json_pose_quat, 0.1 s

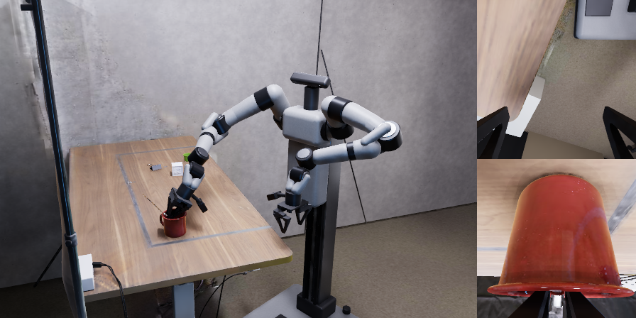R 644 -153 74, 52 -25 -82, 42 91 -1, 14. L 352 187 57, 2 1 -100, -100 -1 -2, 89. Base. Camera 1490 1099 841, -65 -68 -34, -72 69 0
{"right": {"position": [0.644, -0.153, 0.074], "rotation": [0.293, 0.204, 0.932, -0.070], "gripper": 0.014}, "left": {"position": [0.352, 0.187, 0.057], "rotation": [0.012, -0.710, 0.705, -0.004], "gripper": 0.089}, "base": [0.000, 0.000, 0.000]}

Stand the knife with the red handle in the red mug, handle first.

{"right": {"position": [0.643, -0.151, 0.073], "rotation": [0.293, 0.204, 0.932, -0.068], "gripper": 0.000}}
